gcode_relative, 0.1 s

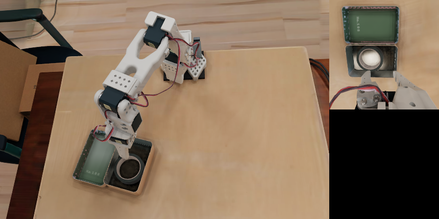R 102 208 83, 2 2 -100, -27 -96 -2, 38. Camera -34 407 637, 11 -43 -89, -99 -1 -12

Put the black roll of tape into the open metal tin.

G91 G1 X0.3 Y0.9 Z-1.0 A-0.2 B0.1 C0.0 S39.8
